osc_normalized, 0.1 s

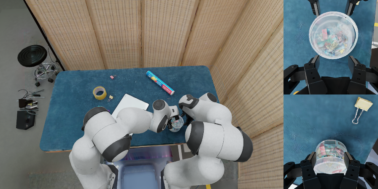R 374 -309 93, -5 29 -96, -98 -20 -1, 55. L 348 -202 109, 7 -32 -95, -98 -21 0, 55. Camera -94 -7 1252, 50 1 -87, 3 -100 1

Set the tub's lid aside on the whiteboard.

[0.004, -0.002, 0.017, 0.000, 0.000, 0.000, -0.29, 0.004, 0.002, 0.016, 0.000, 0.000, 0.000, -0.29]
